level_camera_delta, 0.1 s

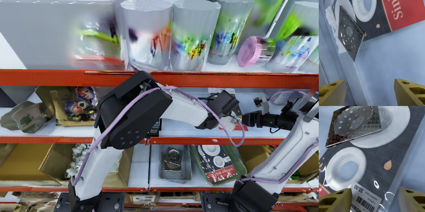R 417 538 459, -54 54 65, 84 27 47, 48. L 234 483 429, 35 62 70, -29 79 -54, 52. Camera 874, 1 72 70, 100 -2 0

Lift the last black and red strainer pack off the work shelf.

R522499510499510489499 L500500499500500500501
